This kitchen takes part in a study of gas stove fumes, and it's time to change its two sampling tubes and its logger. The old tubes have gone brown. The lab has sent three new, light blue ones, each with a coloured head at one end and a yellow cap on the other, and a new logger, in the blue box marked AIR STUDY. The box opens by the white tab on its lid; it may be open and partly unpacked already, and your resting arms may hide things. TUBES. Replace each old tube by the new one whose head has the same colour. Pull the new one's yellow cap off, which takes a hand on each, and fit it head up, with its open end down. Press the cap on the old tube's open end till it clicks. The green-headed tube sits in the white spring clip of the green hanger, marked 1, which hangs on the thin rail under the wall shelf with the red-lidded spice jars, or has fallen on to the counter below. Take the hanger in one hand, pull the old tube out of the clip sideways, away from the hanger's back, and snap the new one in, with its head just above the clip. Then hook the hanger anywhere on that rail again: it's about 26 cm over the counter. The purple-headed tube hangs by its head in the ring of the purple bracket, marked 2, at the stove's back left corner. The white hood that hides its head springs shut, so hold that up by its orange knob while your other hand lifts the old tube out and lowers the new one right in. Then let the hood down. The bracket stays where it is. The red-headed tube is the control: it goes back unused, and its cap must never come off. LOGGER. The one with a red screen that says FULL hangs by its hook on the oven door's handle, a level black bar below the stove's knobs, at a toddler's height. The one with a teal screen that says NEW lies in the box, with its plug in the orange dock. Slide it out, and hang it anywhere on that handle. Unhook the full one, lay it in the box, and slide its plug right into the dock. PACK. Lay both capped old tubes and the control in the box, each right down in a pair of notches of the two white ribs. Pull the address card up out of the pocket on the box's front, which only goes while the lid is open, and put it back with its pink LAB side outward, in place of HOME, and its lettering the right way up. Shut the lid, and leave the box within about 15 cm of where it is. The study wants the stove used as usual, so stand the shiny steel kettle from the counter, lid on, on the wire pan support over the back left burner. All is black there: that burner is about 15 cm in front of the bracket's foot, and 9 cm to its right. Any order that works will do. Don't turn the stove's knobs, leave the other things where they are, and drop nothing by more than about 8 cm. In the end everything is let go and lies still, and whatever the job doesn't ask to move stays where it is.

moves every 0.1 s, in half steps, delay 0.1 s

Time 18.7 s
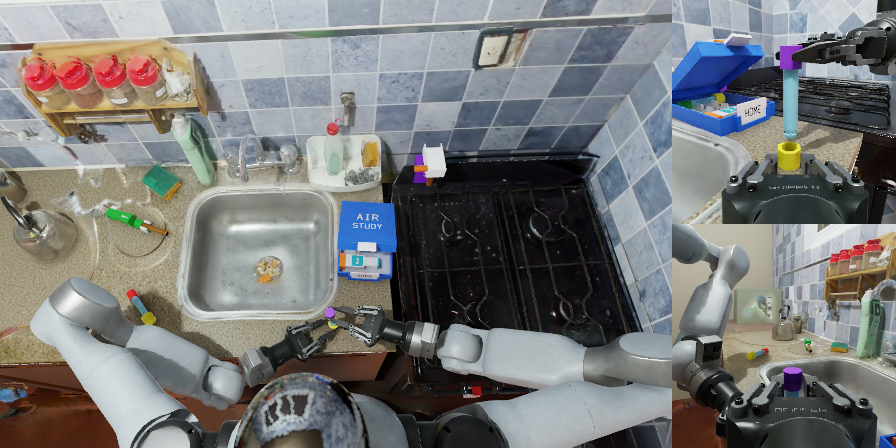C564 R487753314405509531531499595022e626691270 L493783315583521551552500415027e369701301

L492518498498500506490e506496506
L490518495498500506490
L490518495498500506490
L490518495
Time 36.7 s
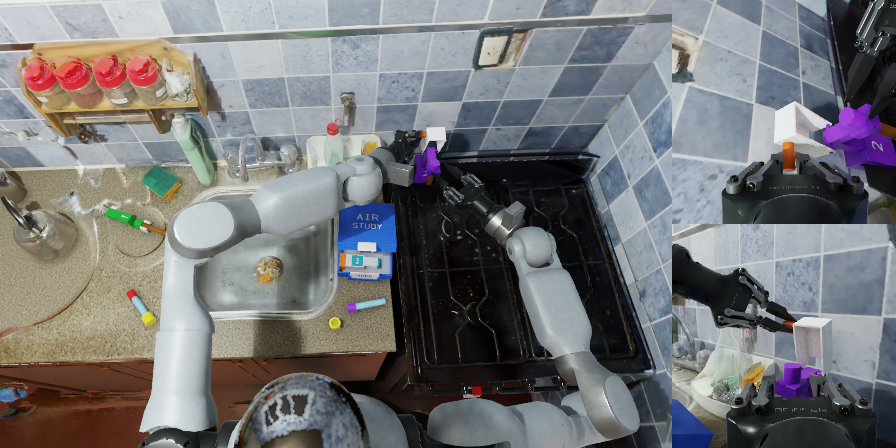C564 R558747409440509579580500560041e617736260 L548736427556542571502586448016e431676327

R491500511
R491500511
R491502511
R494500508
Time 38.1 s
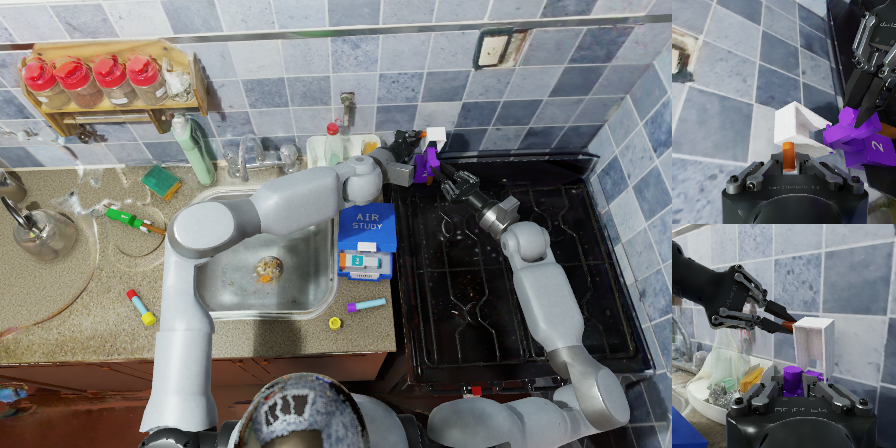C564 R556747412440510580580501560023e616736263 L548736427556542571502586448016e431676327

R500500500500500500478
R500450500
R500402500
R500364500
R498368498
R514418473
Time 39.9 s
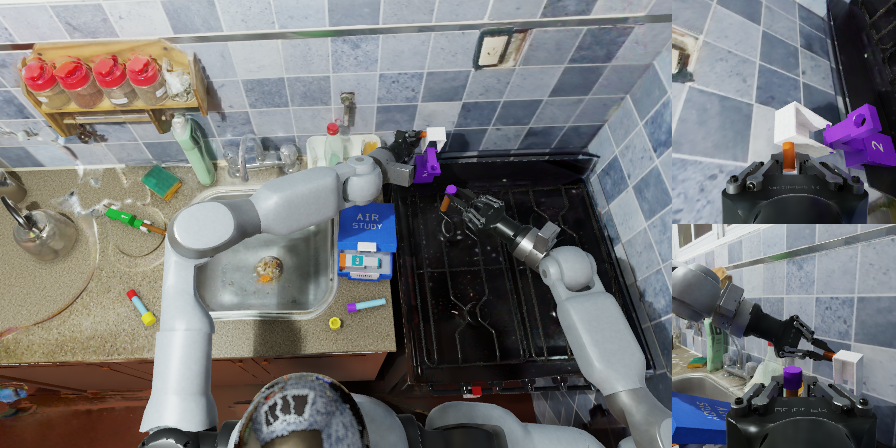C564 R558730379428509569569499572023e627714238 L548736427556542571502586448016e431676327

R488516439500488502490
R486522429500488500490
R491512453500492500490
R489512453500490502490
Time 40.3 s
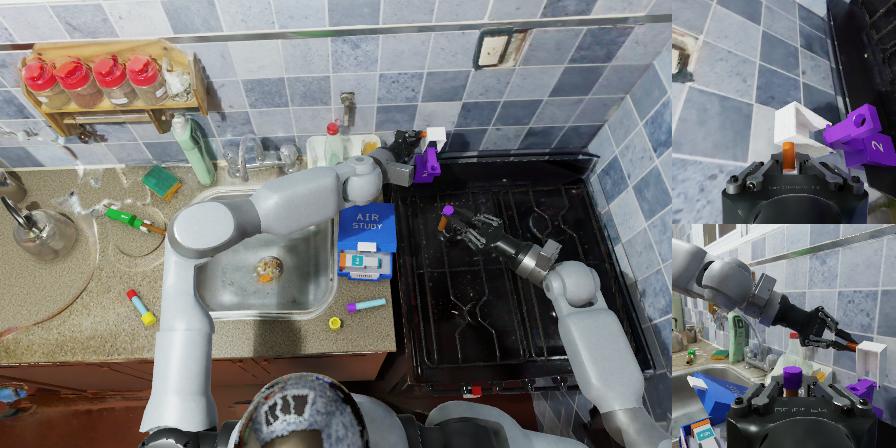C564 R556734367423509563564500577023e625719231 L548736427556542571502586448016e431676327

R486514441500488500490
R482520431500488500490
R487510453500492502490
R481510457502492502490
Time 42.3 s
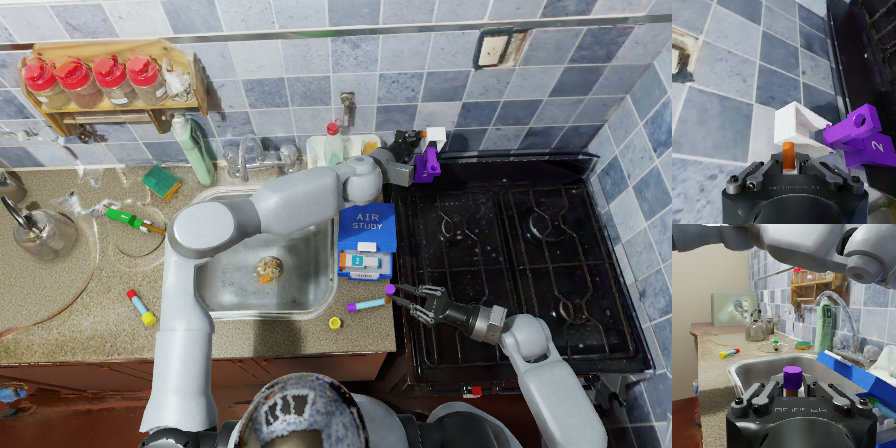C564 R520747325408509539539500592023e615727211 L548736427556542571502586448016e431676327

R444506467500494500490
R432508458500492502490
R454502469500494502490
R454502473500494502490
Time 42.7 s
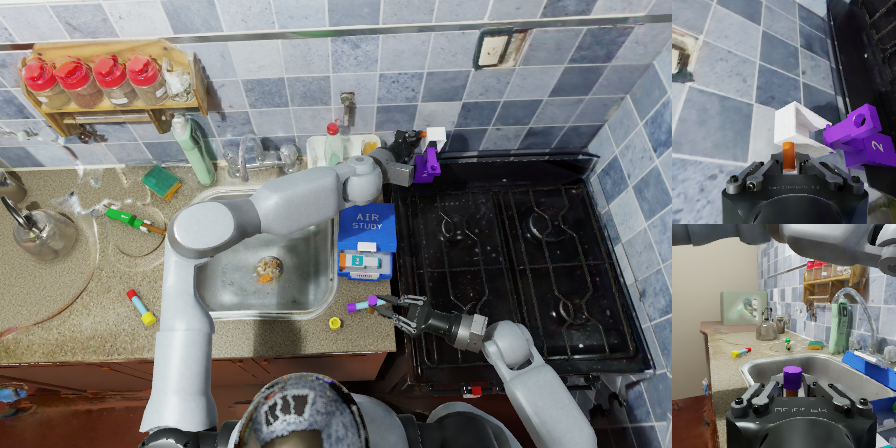C564 R509749318407509535535500594023e615729212 L548736427556542571502586448016e431676327

R442508472502494500490
R434508466500492502490
R453502475
R462508492
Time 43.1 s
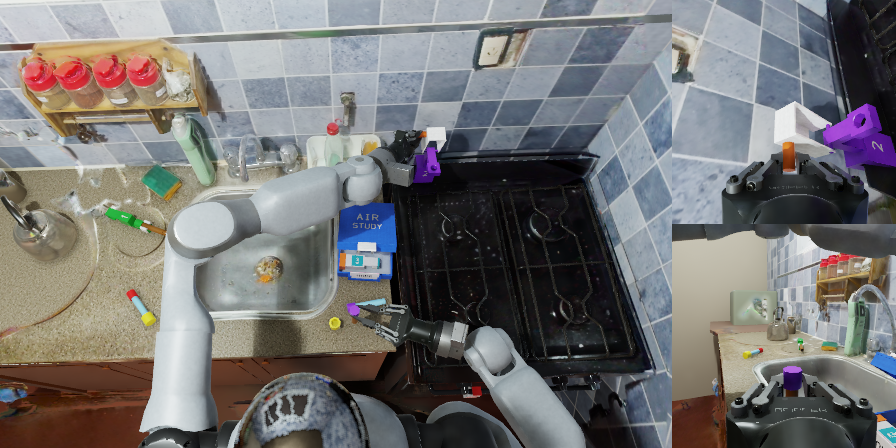C564 R500751314406509532532500595023e614731214 L548736427556542571502586448016e431676327

R464512502
R466510504
R472508504
R478508505
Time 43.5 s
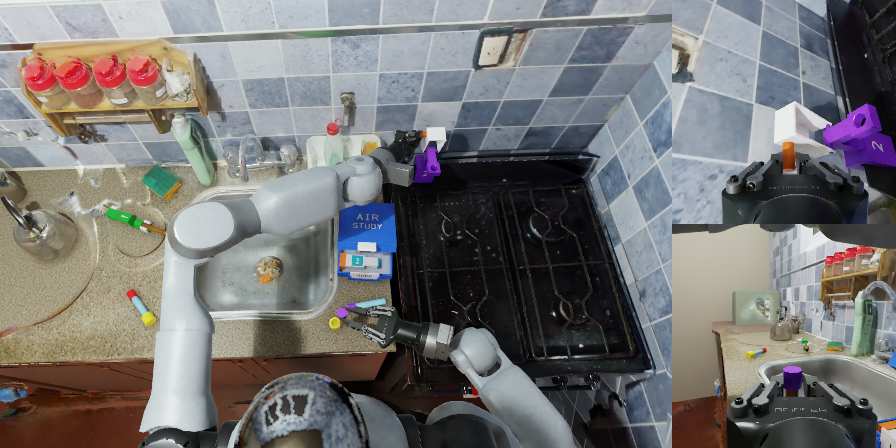C564 R492754314406509532532500595022e613735217 L548736427556542571502586448016e431676327

R484506505
R488506505
R488506505
R488506503
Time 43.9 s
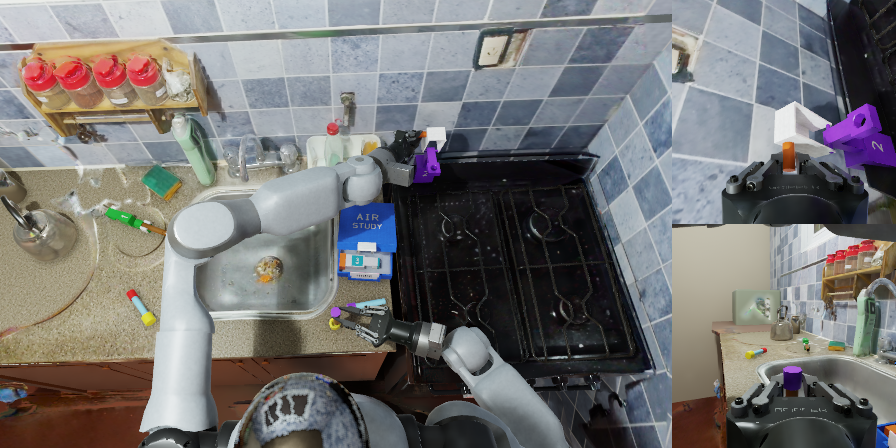C564 R490755315406509532532500595022e612738218 L548736427556542571502586448016e431676327

R486504503
R492502504
hold
hold
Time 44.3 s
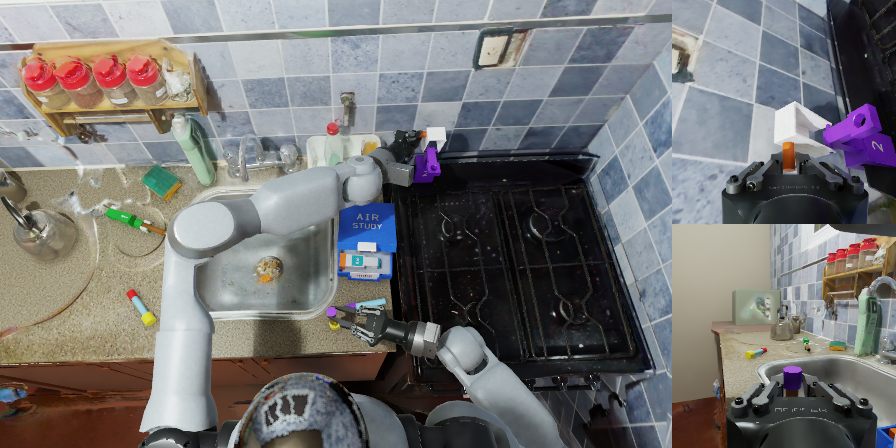C564 R488755315406508532532500595022e611740219 L548736427556542571502586448016e431676327

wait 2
R502506500
R506510498502498500490
R508510496
R504514498
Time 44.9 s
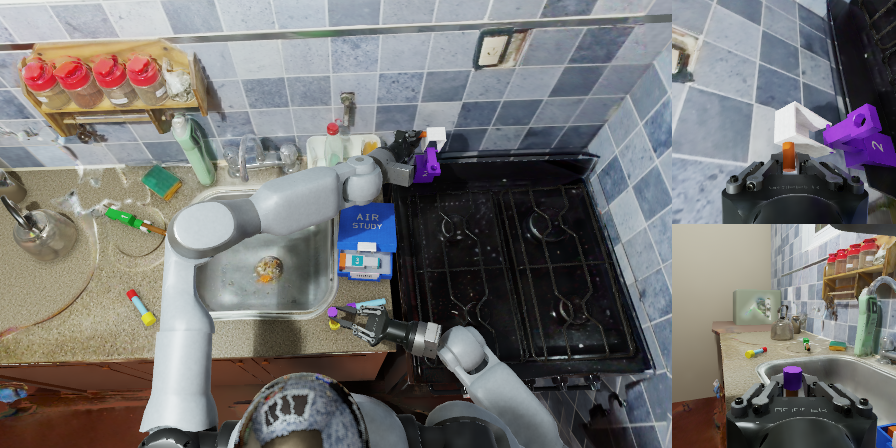C564 R489757315405508531531499595022e611740219 L548736427556542571502586448016e431676327

R502516498
R500512498
R500510500
R500512500
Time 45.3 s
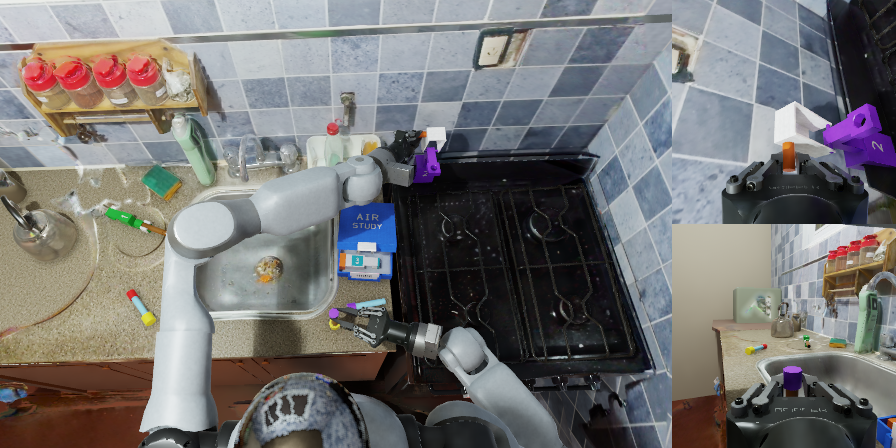C564 R489759315405508531531499595022e611741219 L548736427556542571502586448016e431676327

R500510500
R500514498
R500516498
R500514498
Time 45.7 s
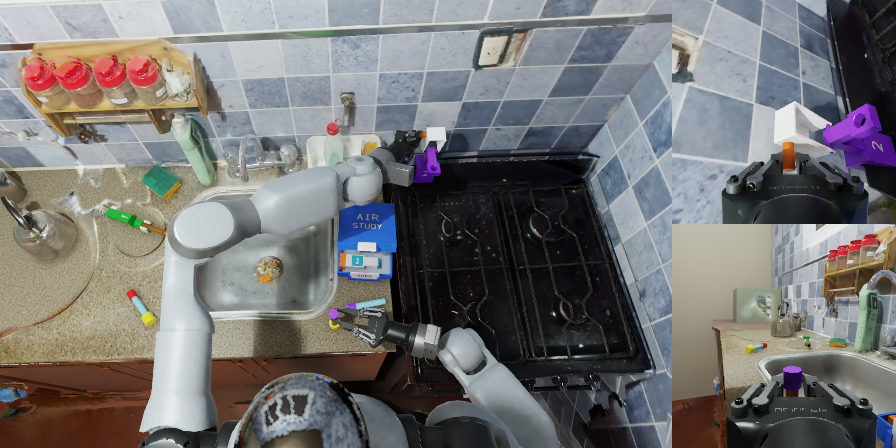C564 R489761315405508531531499595022e610742218 L548736427556542571502586448016e431676327

R500516500
R500520500
R502522500
R500500500500500500490
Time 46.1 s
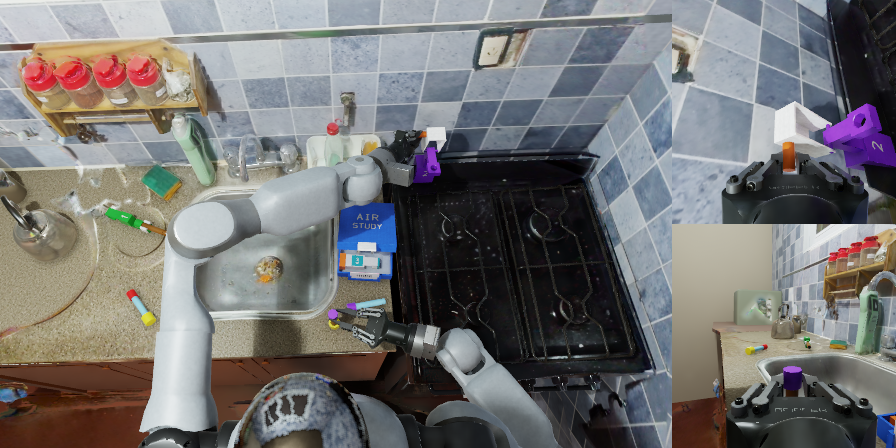C564 R489761315405506531531499595022e609743218 L548736427556542571502586448016e431676327

hold
hold
hold
hold
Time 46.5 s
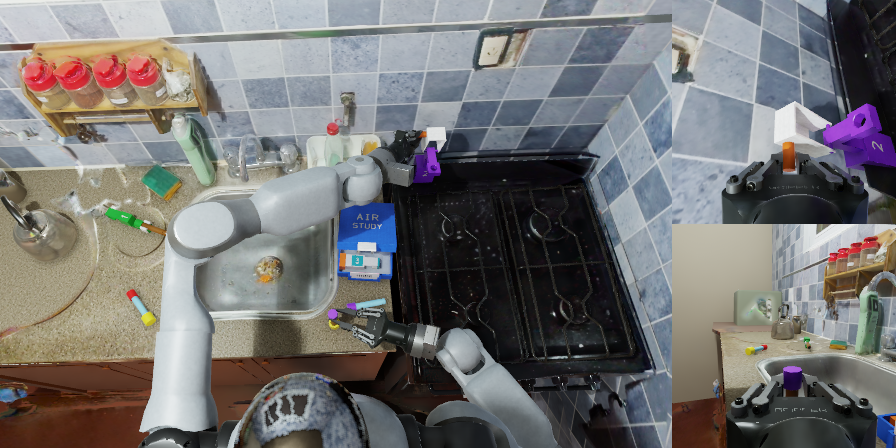C564 R489761315405506531531499595022e609743218 L548736427556542571502586448016e431676327

R500502500500500500520
R500502500500500500520
R500502500500500500517
R500500500500500500505
hold
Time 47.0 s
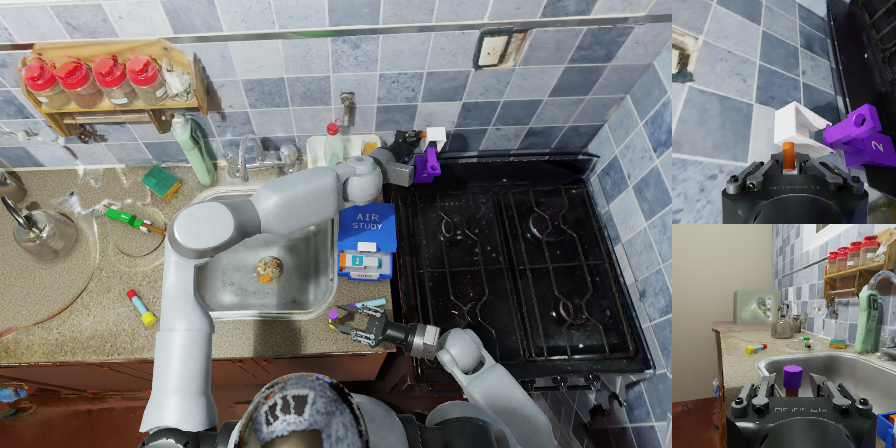C564 R489762315405506531531499595041e610741218 L548736427556542571502586448016e431676327

R500498500
R500498500
R529494492500498498500
R557490485500498496500
R565492484500498492500
R540500500499494480500
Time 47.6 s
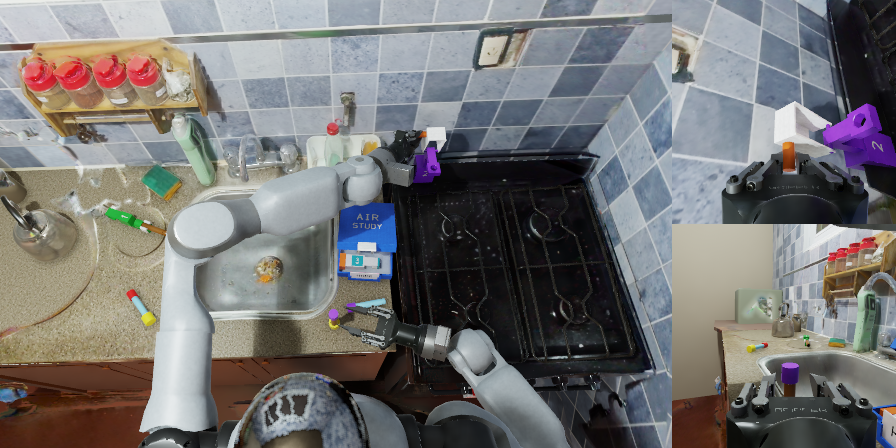C564 R498760313405509530530499595041e614735218 L548736427556542571502586448016e431676327

R519506517500492468500
R510502527502490462500
R508502527500488462500
R508500529500488464500
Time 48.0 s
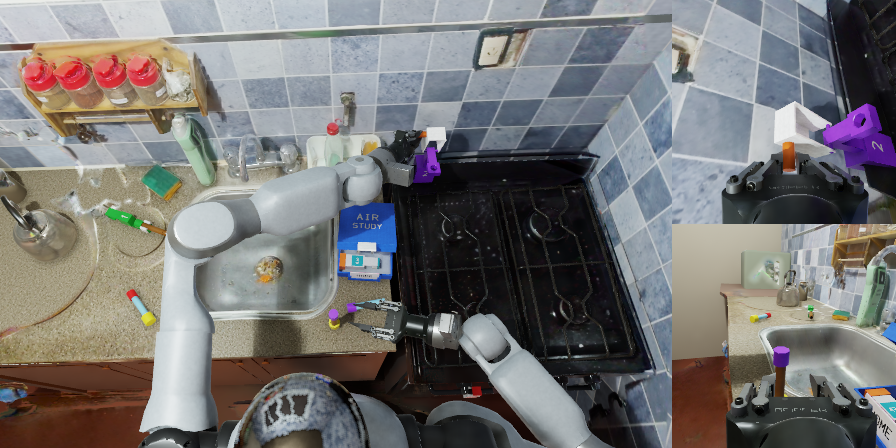C564 R502764318410536523522494597041e621727229 L548736427556542571502586448016e431676327

R506502526502488464500
R506504526502488464500
R508502527500488464500
R508500529500488464500
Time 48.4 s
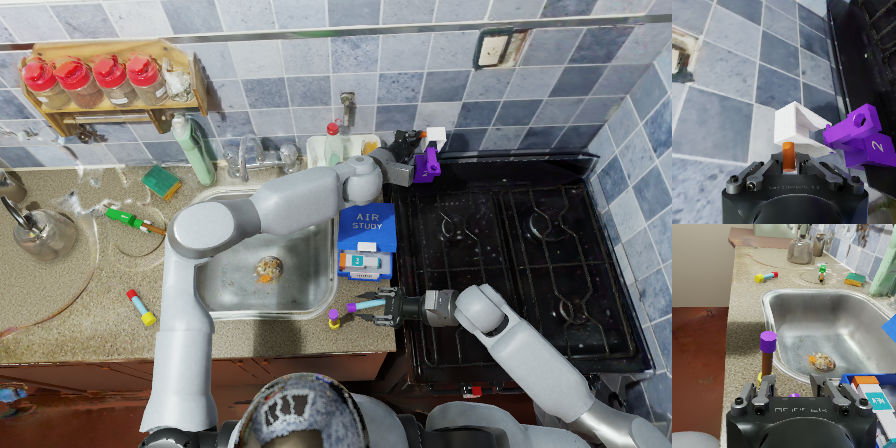C564 R504766322419557516513491599041e623726244 L548736427556542571502586448016e431676327

R506498532502490464500
R502500530502490464500
R500500526500488466500e507428621
R495502516500488466500e524308638
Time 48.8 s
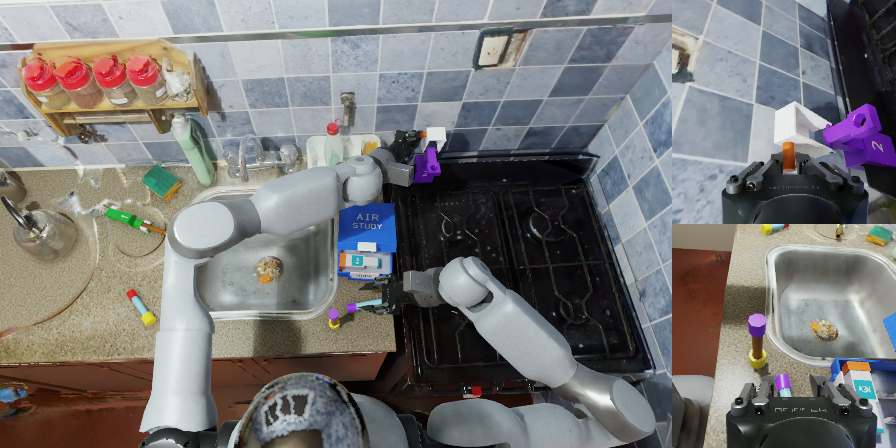C564 R503766326434574509503490599041e621724263 L548736427556542571502586448016e431676327

R509514513501490456500e507236645
R514520505499492448500e469202652
R524524507500492438500e418150659
R537530510500494428500e372136655
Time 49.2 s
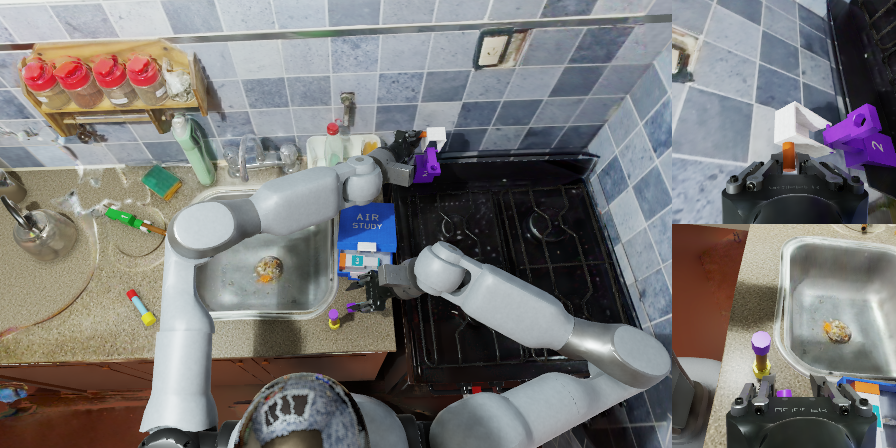C564 R495766324441581502492492599041e617699285 L548736427556542571502586448016e431676327

R561538520505496418500e325126638
R580538533509500414500e297150604
R588532543513502419500e286202563
R569516546514500441500e324302525
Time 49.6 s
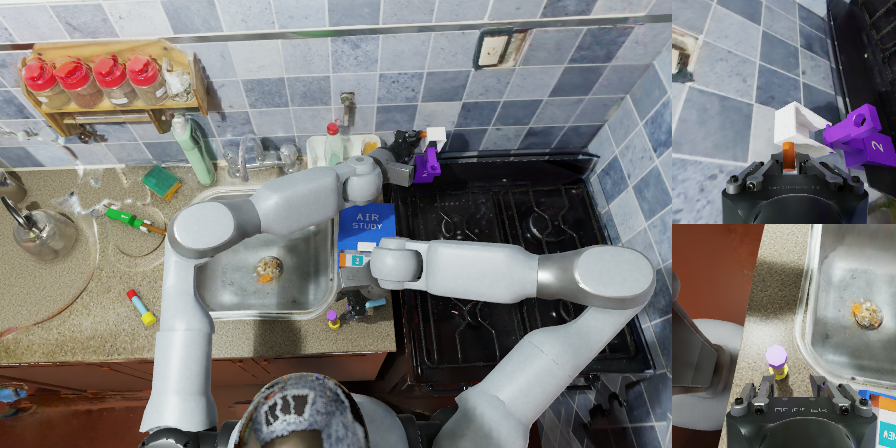C564 R498772322476597498484498599041e595661305 L548736427556542571502586448016e431676327

R526506526508494462500
R500508500500494472500
R494506500499492476500e377442507
R500502506501496488500e430466498
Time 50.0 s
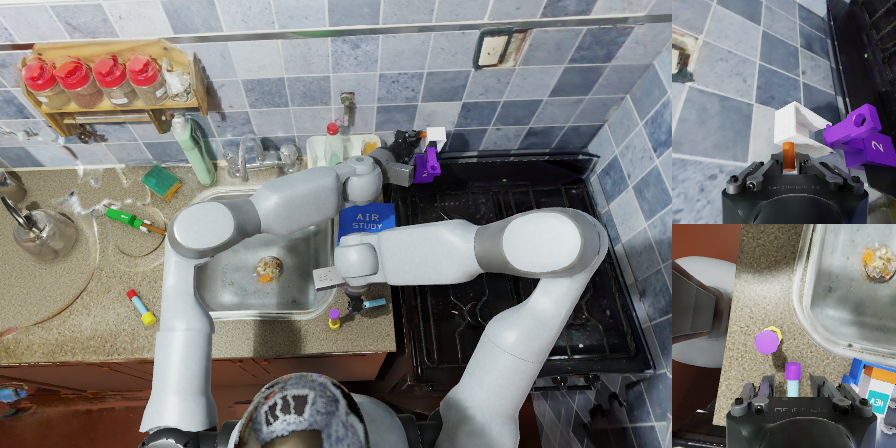C564 R500773324499600500479500598041e569638308 L548736427556542571502586448016e431676327

R502500508
hold
hold
hold
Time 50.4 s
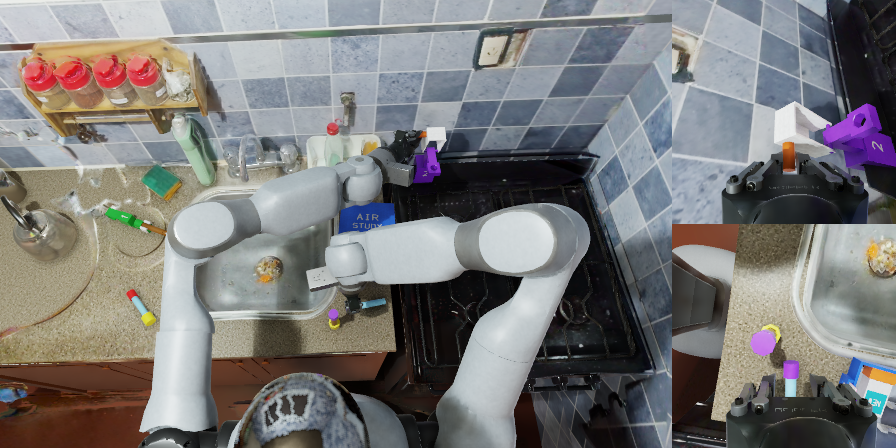C564 R501773325500600500479500598041e562636309 L548736427556542571502586448016e431676327

hold
R502520500500502500500
R502536500
R504540496500502498500e461500512
R502532498e452488503
R506516502
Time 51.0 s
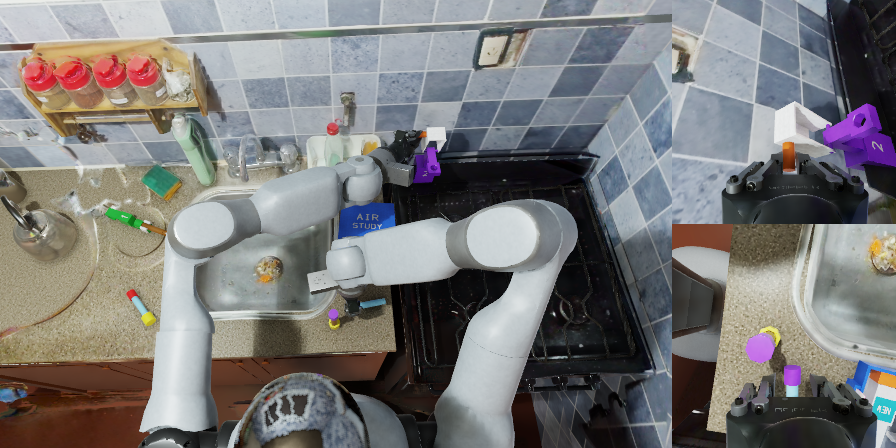C564 R501780324500600501480499598041e559637311 L548736427556542571502586448016e431676327

R504512502
R500514502e476496501
R500518498e472496502
R504516502
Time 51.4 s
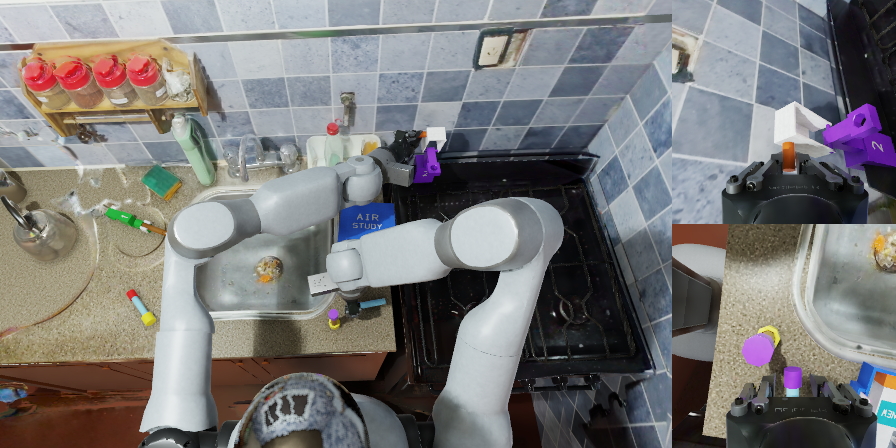C564 R501783324500600501480499598041e554636311 L548736427556542571502586448016e431676327

R502516502
R500516500
R500512498
R500506500
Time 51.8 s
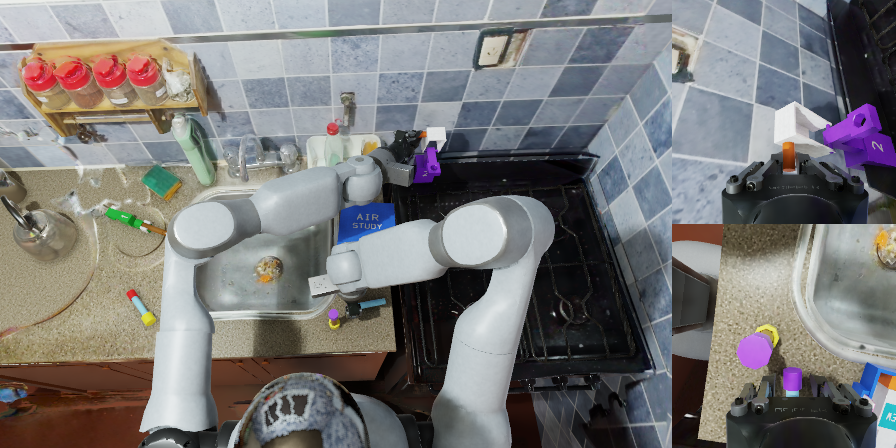C564 R501785325500600501480499598041e553637312 L548736427556542571502586448016e431676327

hold
hold
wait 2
R500500500500502500460
R500500500500502500460
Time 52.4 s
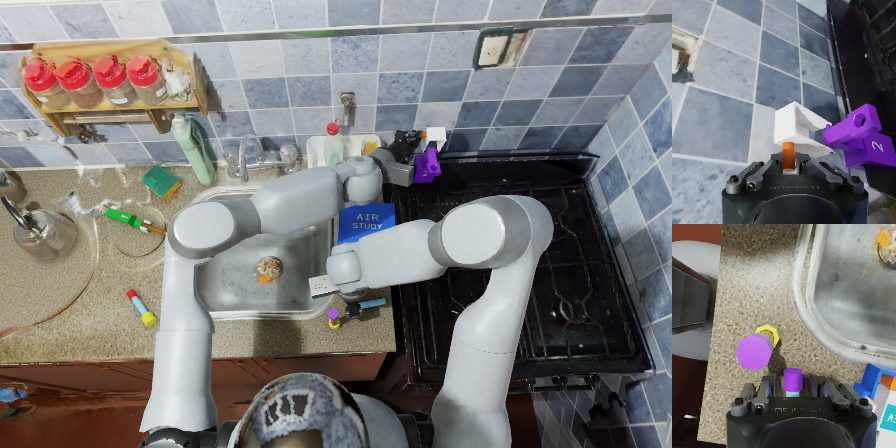C564 R501786325500600501481499598029e552637313 L548736427556542571502586448016e431676327

R500500500500500500470
R500500500500500500479
R500500500500500500479
R500500500500500500479
R516458499
R530414500
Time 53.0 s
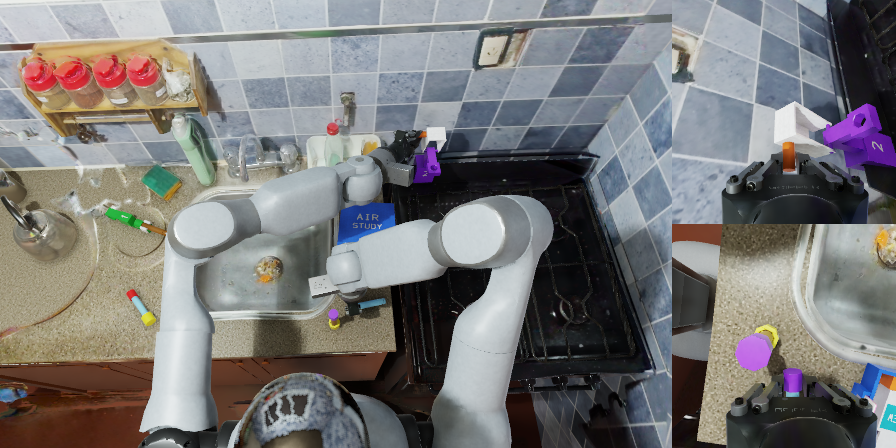C564 R502783324501600500480500598022e556635309 L548736427556542571502586448016e431676327

R549402517502506508490
R561412524501510516490
R566440528501516520490
R562462532503516522490e582488433
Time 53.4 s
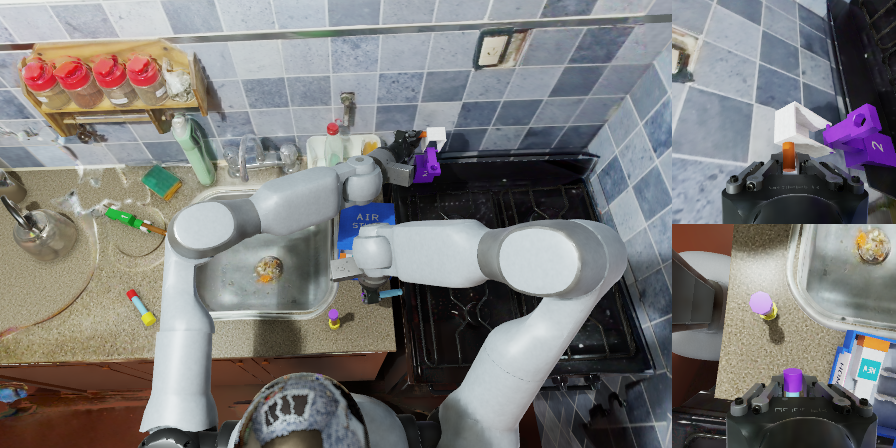C564 R513766329491600501486498599022e571627295 L548736427556542571502586448016e431676327

R557478525501514520490e567496446
R558478528501516520490
R558476532501516522490
R556478533501516520490
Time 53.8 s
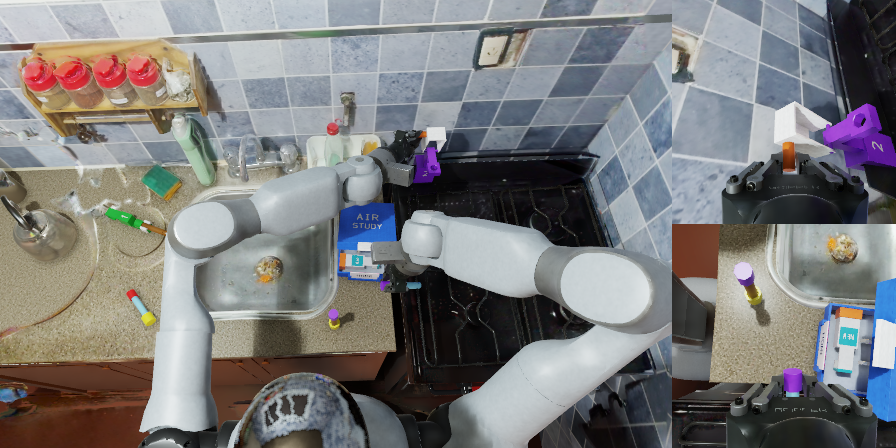C564 R524762334477597502496497600022e587628284 L548736427556542571502586448016e431676327

R554478533501516522490
R558476536501516524490
R556476535501516520490e573544452
R556476535503516520490e569548452
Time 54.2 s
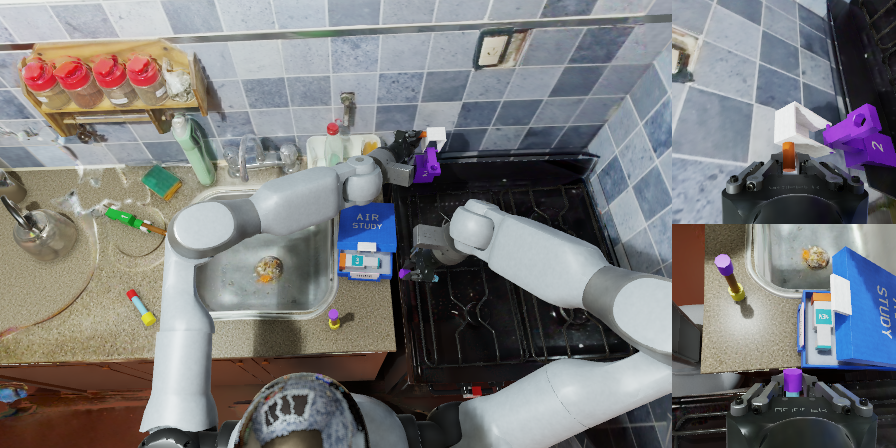C564 R535758340463593505507497600022e601635275 L548736427556542571502586448016e431676327

R556474535503516524490
R554478535501516522490
R552476541505516522490
R549472547507518524490
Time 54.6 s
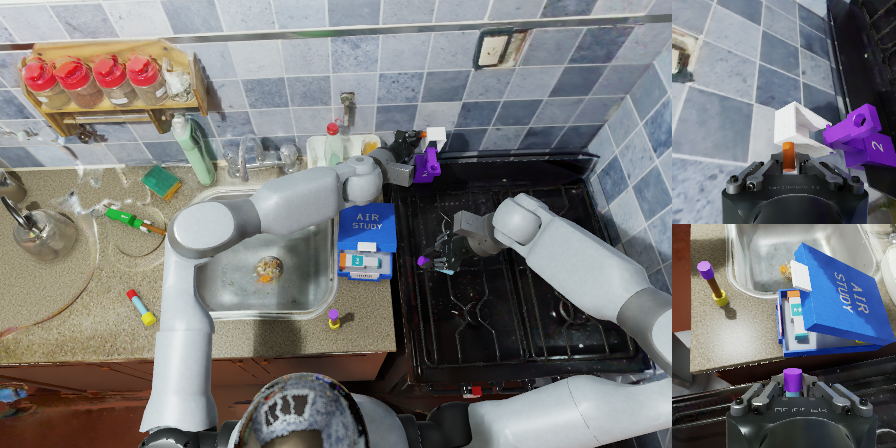C564 R547752348448584512519498598022e613646266 L548736427556542571502586448016e431676327

R540478536505516518490e544554467
R532476542509516521490e544564465
R525466552512518527490
R524464562516522529490
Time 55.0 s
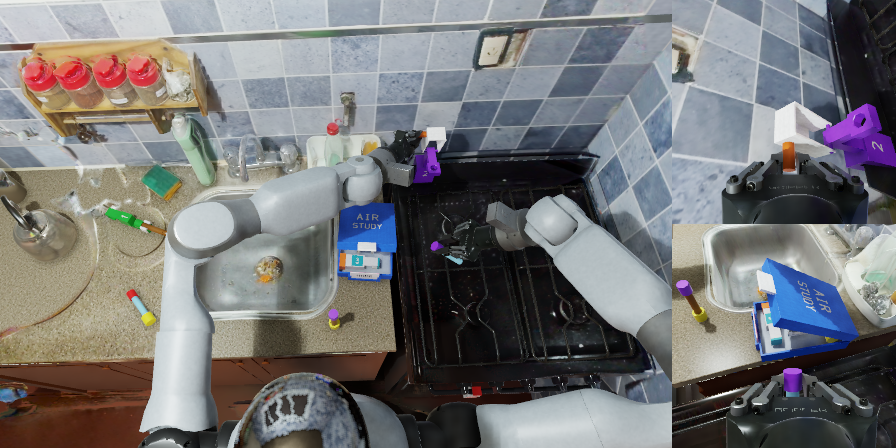C564 R552748356439576522530497595022e620655260 L548736427556542571502586448016e431676327

R518466563518522527490
R512468561516522527490e534580470
R512466561516522527490e530584472
R512464561518522527490
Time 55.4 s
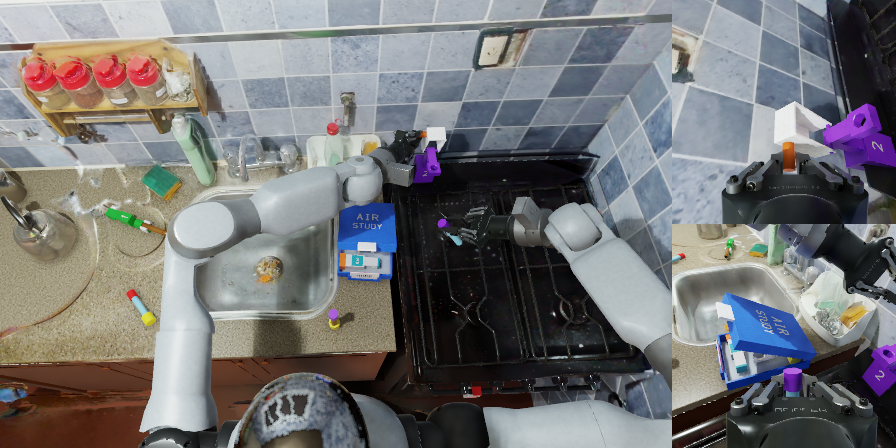C564 R556741368431560541546493589022e626668255 L548736427556542571502586448016e431676327

R512464561518522527490
R514466559518522527490
R514468559516522527490
R514470559517522525490
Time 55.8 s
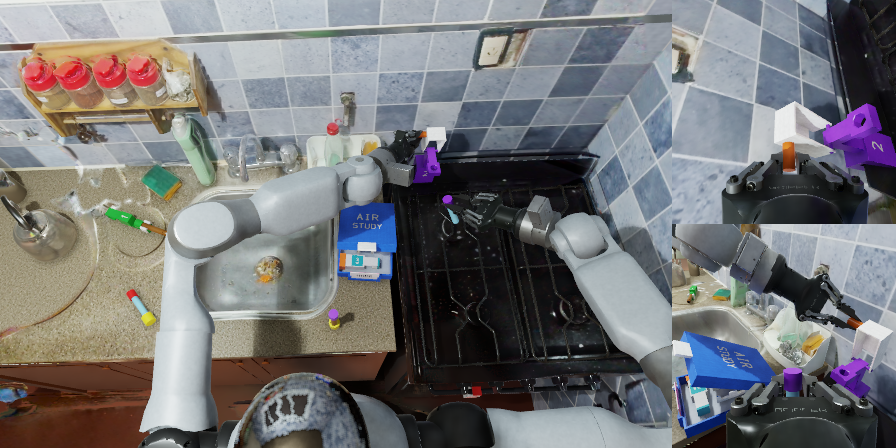C564 R558734381429539559561493579022e628677253 L548736427556542571502586448016e431676327

R514470559517520525490
R515472555517520525490
R515474557517522523490e498506526
R506474560515520525490e493498542
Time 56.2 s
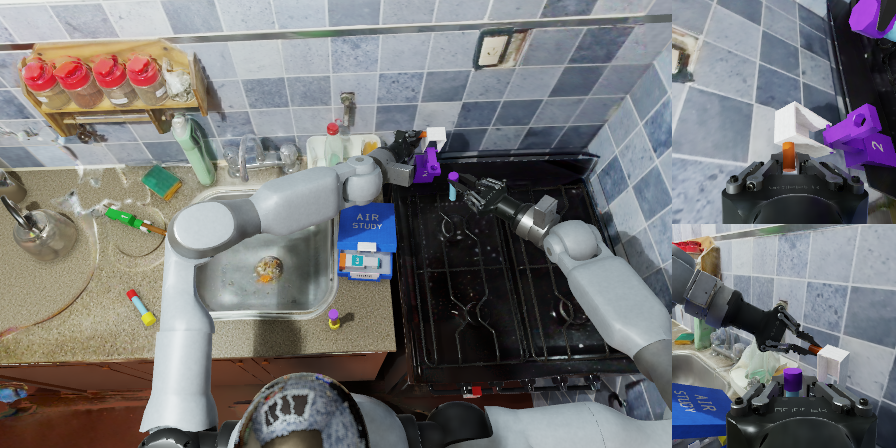C564 R562727393435518573574495567022e628679258 L548736427556542571502586448016e431676327

R500478558513516523490
R500490540509510513490
R488504529504504504490
R482504531
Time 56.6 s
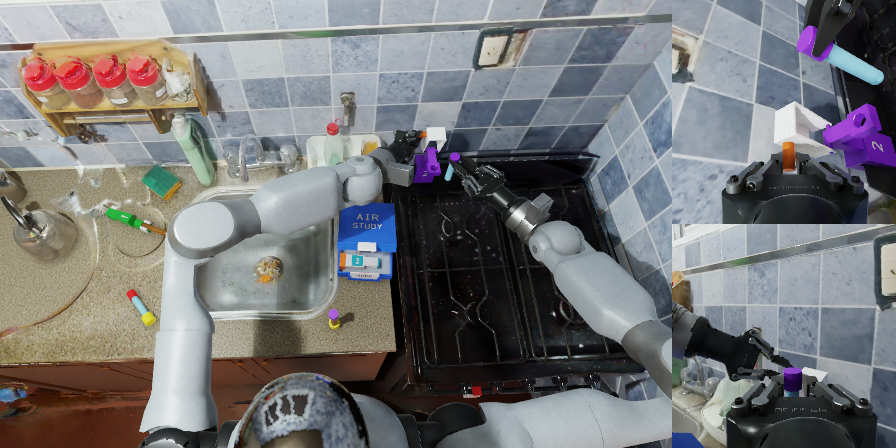C564 R561724403440505580580500560022e626677267 L548736427556542571502586448016e431676327

R476502529
R483500523e492502526
R487502519e497508518
R491500515
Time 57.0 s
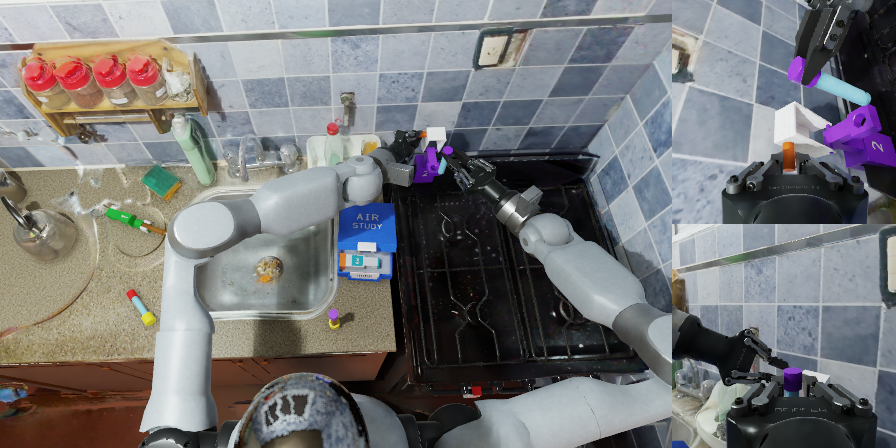C564 R558725407440506579580500561022e624676273 L548736427556542571502586448016e431676327

R491500513502502502490
R491496513
R489500513
R489498513
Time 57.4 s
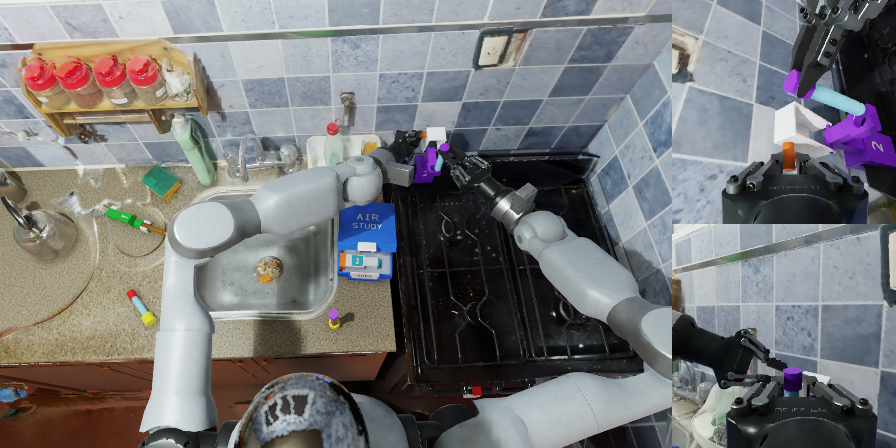C564 R556725410440505580580500560022e623676275 L548736427556542571502586448016e431676327

R494498508
R498496504e502508498
R500496502e504508496
R502496500
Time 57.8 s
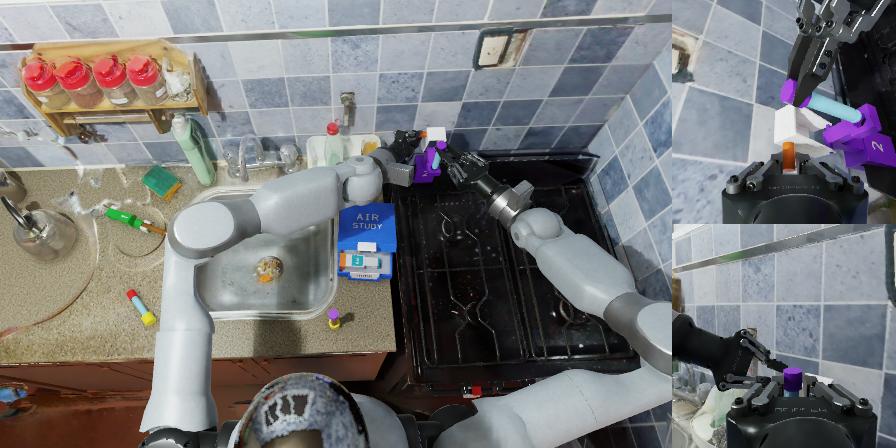C564 R555725411440504580580500560022e623676276 L548736427556542571502586448016e431676327

hold
hold
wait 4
R496504502
R494510504
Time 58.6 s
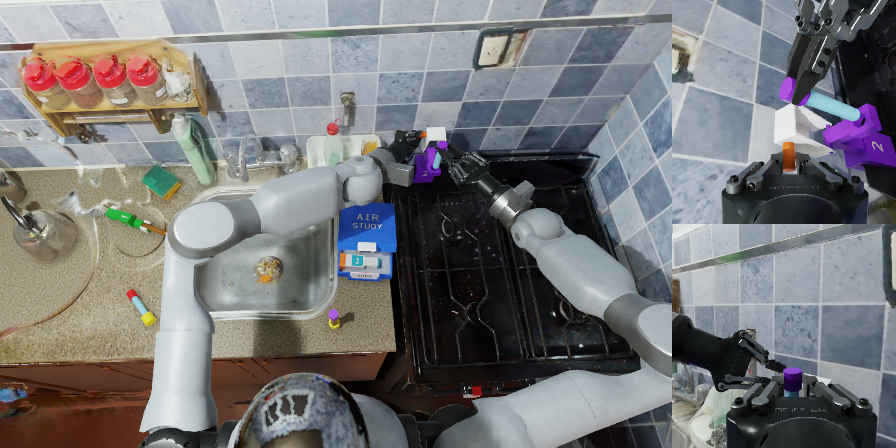C564 R556725411440504580580500560022e623677276 L548736427556542571502586448016e431676327

R494512504
R498512502
R500514502
R500514502e502518500
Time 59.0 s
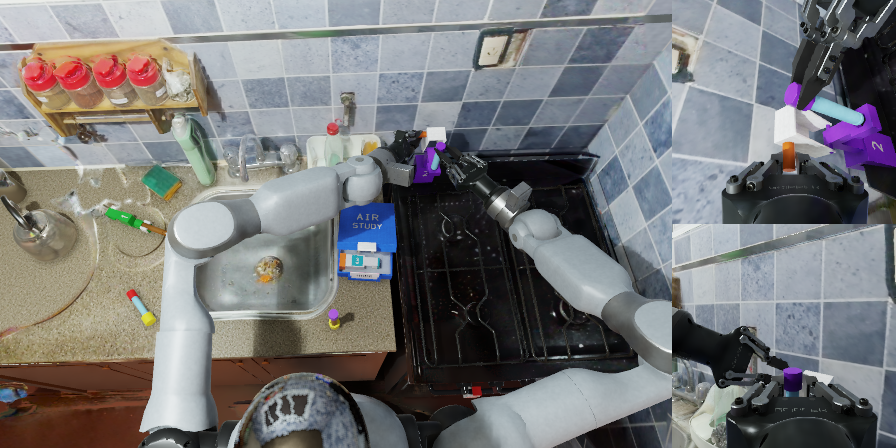C564 R555728411440504580580500560022e623678277 L548736427556542571502586448016e431676327

R500514502e504520500
R500516500
R500518498
R498518498
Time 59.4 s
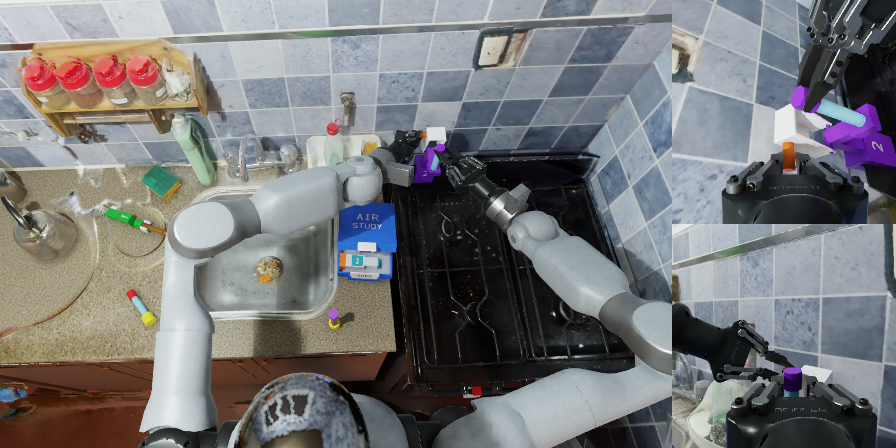C564 R555730411441504580580500559022e623680278 L548736427556542571502586448016e431676327

R496518500
R496516500
R498518500e502520500
R498518500e504522500
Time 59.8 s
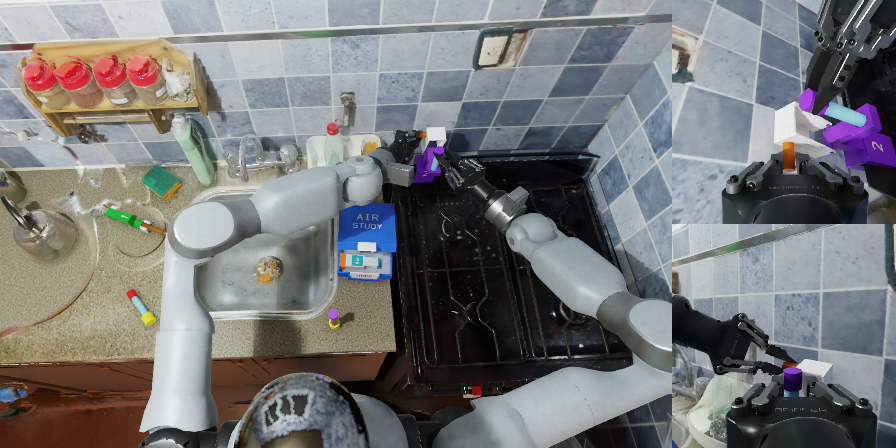C564 R555732411440504580580500560022e623681278 L548736427556542571502586448016e431676327

R500516498
R498516498
R498518500
R498518500
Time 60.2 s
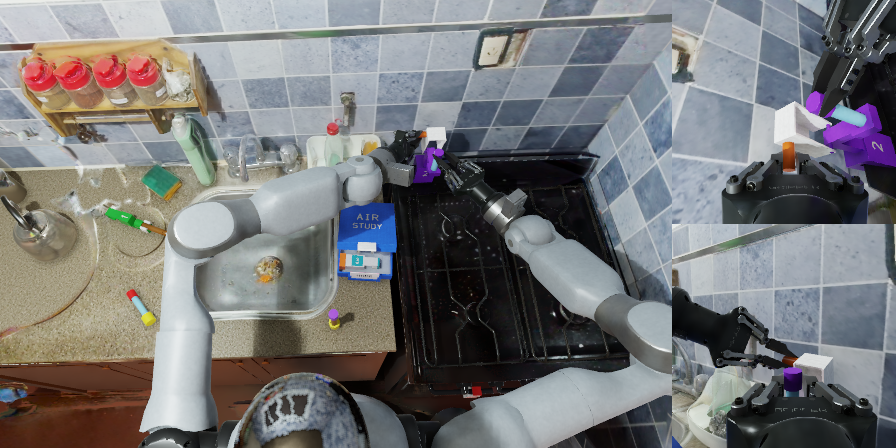C564 R555735411440504580580500560022e623683278 L548736427556542571502586448016e431676327

R498516500e502516500
R498516500e502520500
R498516498
R498516498
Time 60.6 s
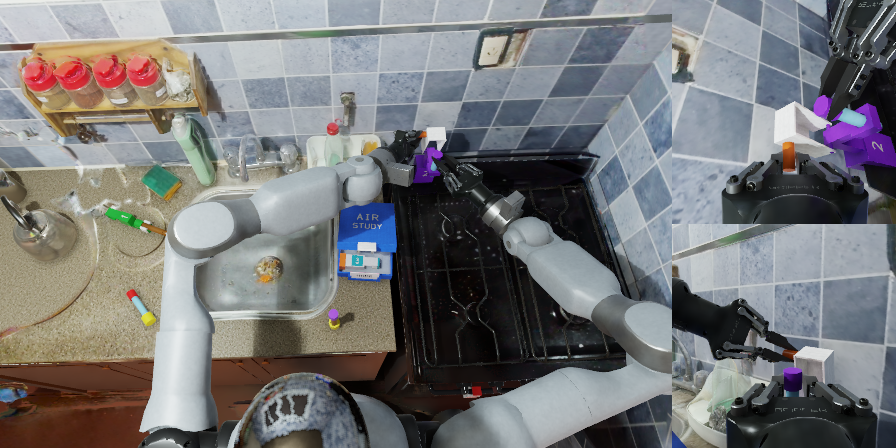C564 R555737411440504580580500560022e623685279 L548736427556542571502586448016e431676327

R498518500
R498518500
R496516500e500518500
R498516500e502520498
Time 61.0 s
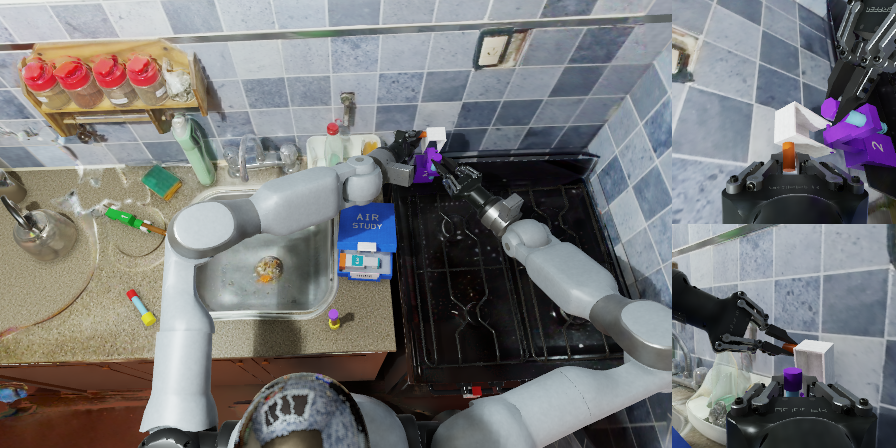C564 R555740411440504580580500560022e623687280 L548736427556542571502586448016e431676327

R498516498
R498518498
R498518498
R498516500
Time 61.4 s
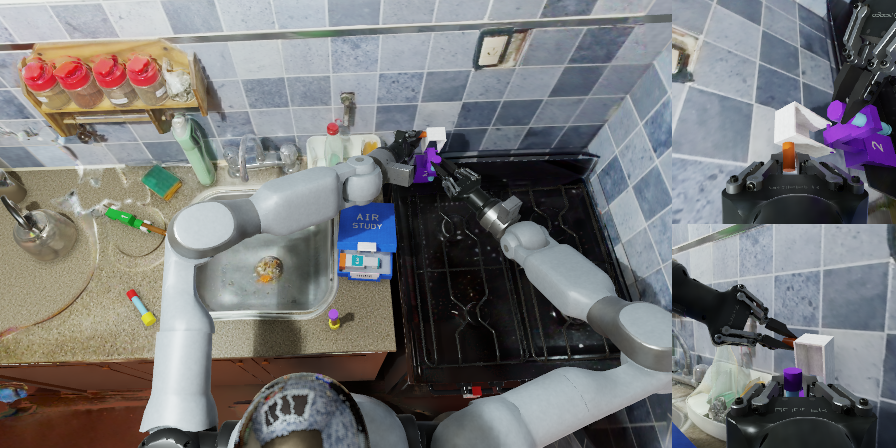C564 R555743411441504580580500559022e623689280 L548736427556542571502586448016e431676327

R496516500
R496518500e500520500
R496518498e502522498
R498518498
